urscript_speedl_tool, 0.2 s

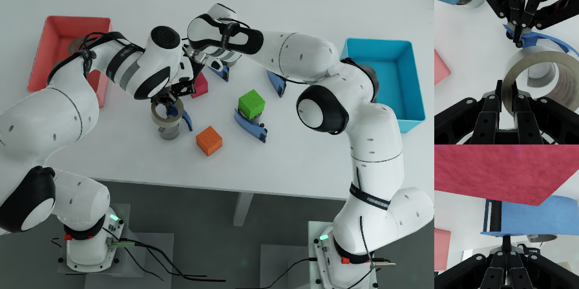R -145 1123 658, -54 67 -51, 69 0 -72, 0. L -179 1048 606, -20 98 8, 84 21 -49, 13. Camera 1195, 1 92 40, 100 -1 0

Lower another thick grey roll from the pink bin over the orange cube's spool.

speedl(in_tool([0.000, 0.000, 0.000, 0.00, 0.00, 0.00]), a=5) # right
rq_move(255) # right
speedl(in_tool([-0.007, 0.038, 0.038, 0.03, 0.00, 0.05]), a=5) # left
rq_move(255) # left
